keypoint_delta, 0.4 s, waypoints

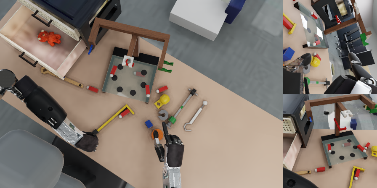R 81 952 90, -27 20 94, 34 -89 29, 69, tips 22 -3 163, 10 80 151, -2 34 79, -16 33 80, -26 24 71. L -205 1084 57, 8 98 19, 67 9 -74, 19, tips -23 27 160, -10 55 147, 2 34 81, 17 32 80, 27 23 72. Camera 1097, 1 97 23, 100 -1 0

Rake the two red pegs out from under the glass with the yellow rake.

R500500500499504499501496501t500501500i500500500 L494500490486498511512502484t500500500i500500500
